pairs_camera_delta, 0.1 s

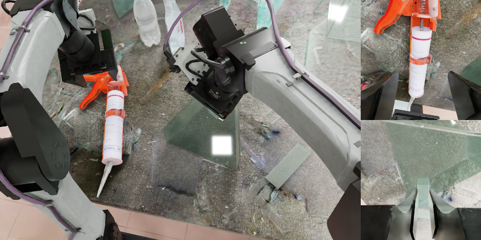R 80 -22 637, -22 21 95, 57 -76 30, 16. L -202 -103 708, 7 15 99, 98 -20 -4, 75. Camera 709, -10 -47 -88

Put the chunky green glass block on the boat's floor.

R: position x=-23 y=+9 z=+14 rotation rx=-3.0 ry=-5.6 rz=-9.5 grip=-15 | L: position x=+0 y=+0 z=+0 grip=+1
